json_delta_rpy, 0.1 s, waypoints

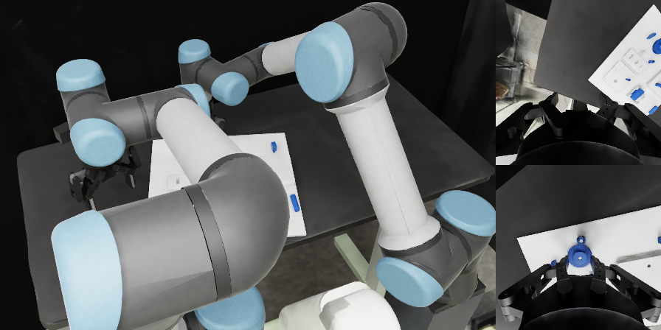R 598 89 50, 0 0 -100, -52 -85 0, 46. L 341 370 208, 0 0 -100, 34 -94 0, 85. Camera -441 413 974, 67 -30 -68, -41 -91 0

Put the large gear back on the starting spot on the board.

{"right": {"position": {"x": -1.1, "y": -0.6, "z": -5.0}, "rotation": {"roll": 0.1, "pitch": 0.2, "yaw": 0.2}}, "left": {"position": {"x": -0.2, "y": 0.8, "z": 0.0}, "rotation": {"roll": 0.2, "pitch": 0.1, "yaw": 0.1}}}
